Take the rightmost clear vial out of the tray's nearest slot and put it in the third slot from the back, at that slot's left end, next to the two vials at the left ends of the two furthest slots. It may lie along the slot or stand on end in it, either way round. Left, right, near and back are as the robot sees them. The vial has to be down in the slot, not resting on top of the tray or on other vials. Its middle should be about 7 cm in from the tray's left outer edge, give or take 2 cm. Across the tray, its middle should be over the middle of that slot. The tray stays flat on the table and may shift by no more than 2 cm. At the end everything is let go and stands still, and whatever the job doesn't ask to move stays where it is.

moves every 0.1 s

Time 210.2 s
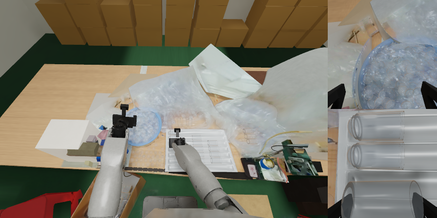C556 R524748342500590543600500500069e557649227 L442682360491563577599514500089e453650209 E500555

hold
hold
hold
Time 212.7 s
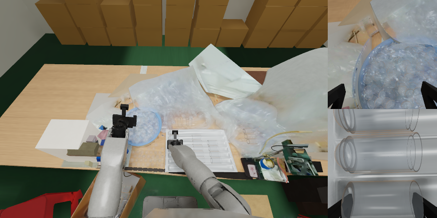C556 R522759342506591542600495497069e555646238 L442682360491563577599514500089e453650209 E500555

hold
hold
R499499501500500500514
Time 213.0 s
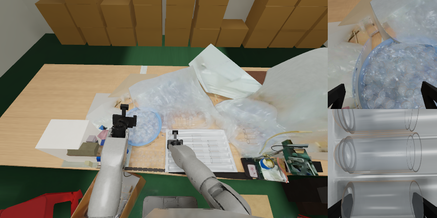C556 R522759342506591542600495496070e555646239 L442682360491563577599514500089e453650209 E500555

R499499501500500500512
R500500501500500500509
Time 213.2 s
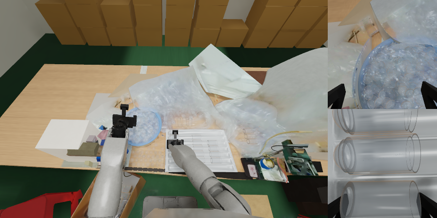C556 R522759343506591542600495496080e555646239 L442682360491563577599514500089e453650209 E500555

hold
hold
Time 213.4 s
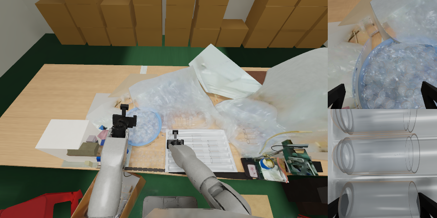C556 R523759343506591542600495496080e555646239 L442682360491563577599514500089e453650209 E500555

hold
R500494499
R500488497
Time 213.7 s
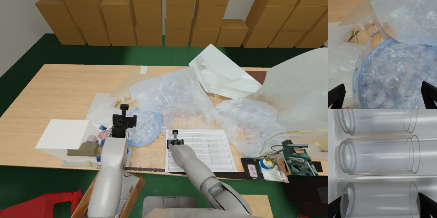C556 R522757343506590542600495497080e556646238 L442682360491563577599514500089e453650209 E500555

R503477493
R509475485
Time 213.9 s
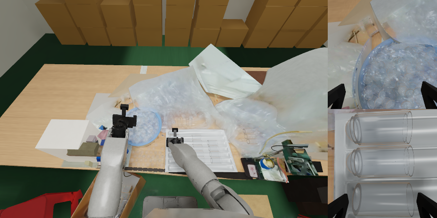C556 R522751344506590543600495497080e558647234 L442682360491563577599514500089e453650209 E500555

R520470474
R528466469
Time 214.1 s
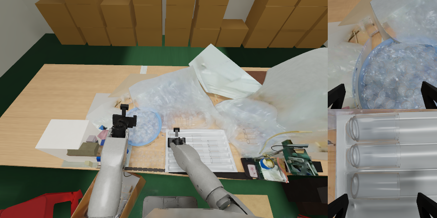C556 R525744340506590543600495497080e563649226 L442682360491563577599514500089e453650209 E500555

R536467464e542507449
R539470463e544504453
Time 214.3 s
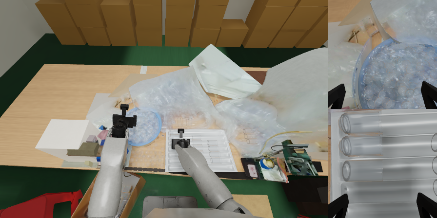C556 R532737334506590543600496496080e570650217 L442682360491563577599514500089e453650209 E500555

R537476469
R529481472
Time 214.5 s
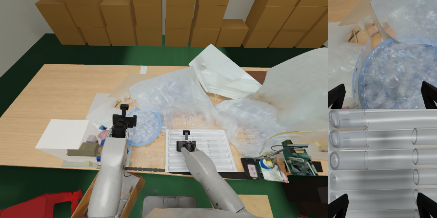C556 R539732329507590543600494497080e577651210 L442682360491563577599514500089e453650209 E500555

R514491483
R503498491
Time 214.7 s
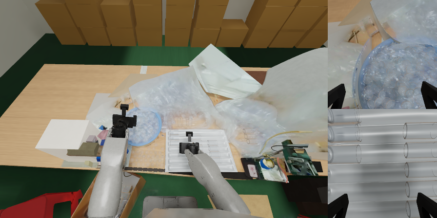C556 R542730326507590543600494496080e579650207 L442682360491563577599514500089e453650209 E500555

R499502496
R499501498
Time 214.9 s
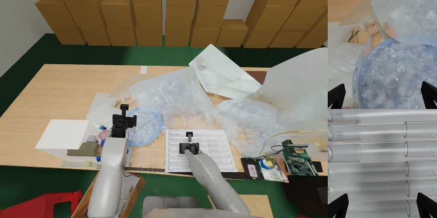C556 R542730326507590543600494496080e579650206 L442682360491563577599514500089e453650209 E500555

R499501498
R499501498
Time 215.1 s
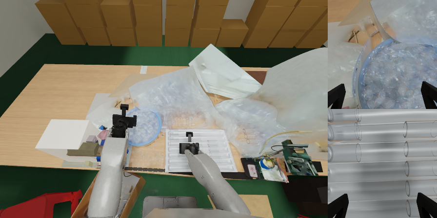C556 R542730326507590543600494496080e579650206 L442682360491563577599514500089e453650209 E500555

hold
hold
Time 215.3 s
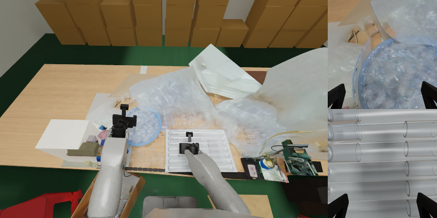C556 R542730326507590543600494496080e579650206 L442682360491563577599514500089e453650209 E500555

hold
hold
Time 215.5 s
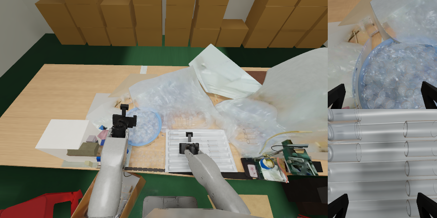C556 R542730326507590543600494496080e579650206 L442682360491563577599514500089e453650209 E500555

hold
hold
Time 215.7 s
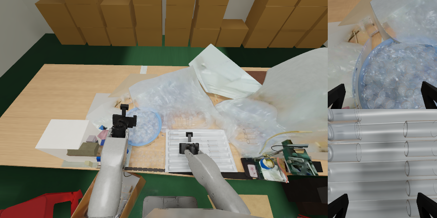C556 R542730326507590543600494496080e579650206 L442682360491563577599514500089e453650209 E500555

hold
hold
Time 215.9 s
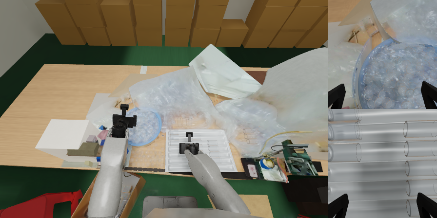C556 R542730326507590543600494496080e579650206 L442682360491563577599514500089e453650209 E500555

done
